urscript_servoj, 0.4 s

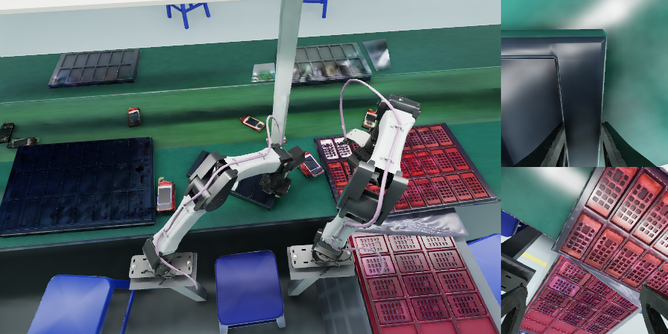R joints -32 90 89 -89 0 -67, 227 -400 227, -1 0 -100, 57 -82 -1, 89. L joints -58 139 111 -63 0 -30, 246 -130 25, 0 1 -100, -46 -89 -1, 26. Camera -197 -23 938, 53 -2 -85, -6 -100 -1
servoj([-0.5535, 1.5774, 1.5455, -1.5480, 0.0014, -1.1666]) # right
rq_move(0) # right
servoj([-1.0115, 2.4223, 1.9359, -1.0942, -0.0024, -0.5278]) # left
rq_move(180) # left

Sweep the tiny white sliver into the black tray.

servoj([-1.0111, 2.4042, 1.9528, -1.1265, 0.0003, -0.5273]) # left
rq_move(116) # left
